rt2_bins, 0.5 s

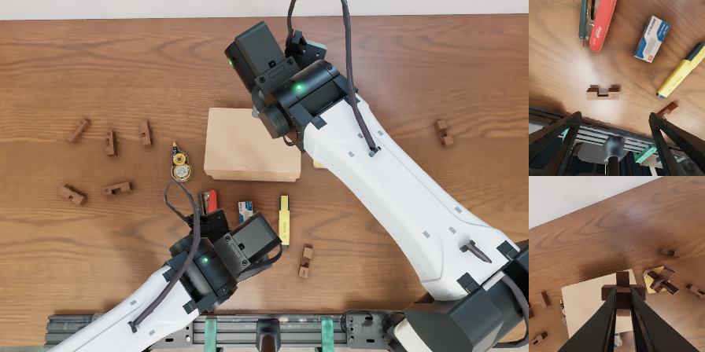R 411 -40 200, 52 -11 -85, -30 -95 -6, 17. L 129 66 82, 2 -7 -100, 42 -91 7, 89. Camera 145 4 705, 25 1 -97, 0 -100 -1

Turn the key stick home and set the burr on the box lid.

0 128 128 128 128 128 128 255 127 130 122 132 131 128 0
